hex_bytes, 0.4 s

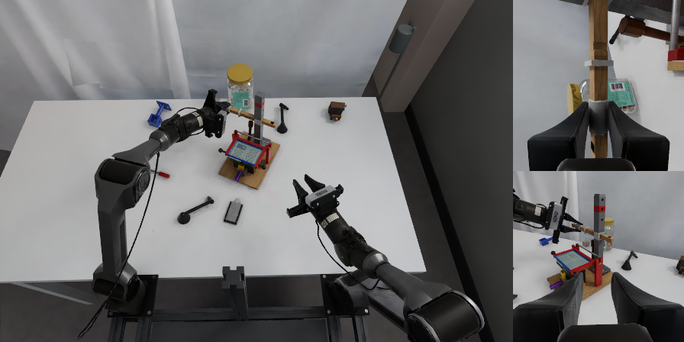R 132 754 402, -44 16 88, 89 1 45, 29. L -95 799 703, 60 38 71, -16 92 -36, 20. Camera 951, 1 87 50, 100 -1 0

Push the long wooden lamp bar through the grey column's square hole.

800800800800800800B4A87880181E800800800FFF
